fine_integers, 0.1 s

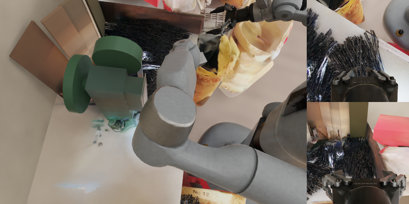R 423 -340 208, 80 21 -57, 26 -97 1, 102. L 434 -44 115, 11 -8 -99, -78 61 -13, 25. Camera 312 339 1023, 16 -29 -94, -87 -48 0
42265,-33997,20776,-26637,-3635,-13975,10180,43362,-4440,11517,-13565,27619,-1879,2508

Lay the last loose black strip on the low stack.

done
